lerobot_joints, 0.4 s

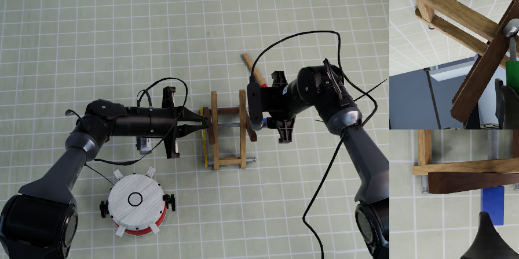R joints 16 108 -91 17 64 -83, 399 -127 125, 13 26 -96, 99 3 14, 30. L joints -15 112 -73 -77 55 -49, 385 13 133, 14 -87 -48, 97 3 24, 10. Camera -5 42 1074, 37 -2 -93, -4 -100 0
{"right_j1.pos": 15.7, "right_j2.pos": 107.8, "right_j3.pos": -90.8, "right_j4.pos": 16.5, "right_j5.pos": 63.5, "right_j6.pos": -82.6, "right_grip.pos": 30, "left_j1.pos": -14.7, "left_j2.pos": 111.6, "left_j3.pos": -73.5, "left_j4.pos": -76.6, "left_j5.pos": 54.7, "left_j6.pos": -49.2, "left_grip.pos": 10}

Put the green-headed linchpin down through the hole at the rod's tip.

{"right_j1.pos": 15.7, "right_j2.pos": 107.8, "right_j3.pos": -90.8, "right_j4.pos": 16.5, "right_j5.pos": 63.5, "right_j6.pos": -82.6, "right_grip.pos": 30, "left_j1.pos": -14.5, "left_j2.pos": 112.6, "left_j3.pos": -73.2, "left_j4.pos": -77.2, "left_j5.pos": 54.5, "left_j6.pos": -47.8, "left_grip.pos": 0}
